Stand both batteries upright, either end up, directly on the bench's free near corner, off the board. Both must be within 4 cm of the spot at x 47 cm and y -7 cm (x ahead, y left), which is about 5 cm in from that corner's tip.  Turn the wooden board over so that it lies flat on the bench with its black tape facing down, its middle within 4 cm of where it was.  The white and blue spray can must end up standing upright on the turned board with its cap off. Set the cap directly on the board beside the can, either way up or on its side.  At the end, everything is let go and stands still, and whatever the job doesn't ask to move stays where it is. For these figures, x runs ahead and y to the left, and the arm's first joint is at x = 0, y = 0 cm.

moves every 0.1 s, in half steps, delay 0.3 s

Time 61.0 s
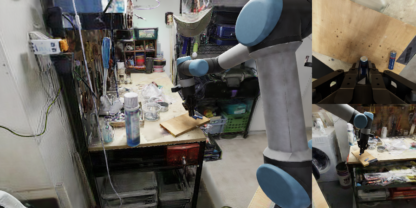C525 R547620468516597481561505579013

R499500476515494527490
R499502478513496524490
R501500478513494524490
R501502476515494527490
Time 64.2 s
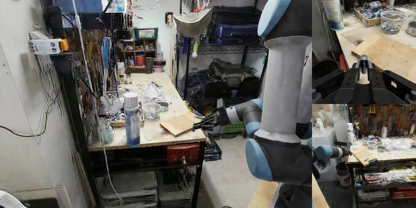C525 R547621442418550527531499595013

R500512496
R500512496
R498512496
R498510498
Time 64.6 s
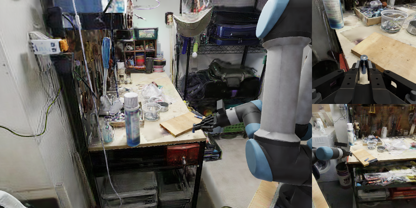C525 R547623442418550527531499595013

R498508498
R498508498
R498508498
R498510498
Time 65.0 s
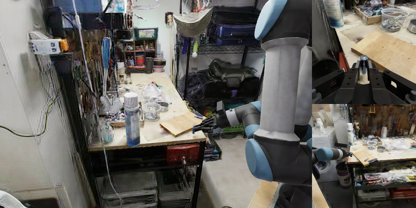C525 R547625442418550527531499595013

R498508498
R498510498
R498508498
R498510496
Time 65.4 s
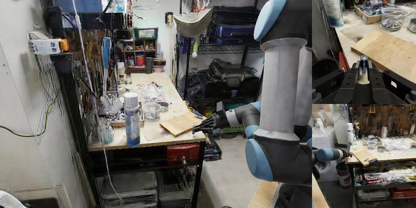C525 R547626442418550527531499595013

R498508496
R498508496
R498506498
R498506498
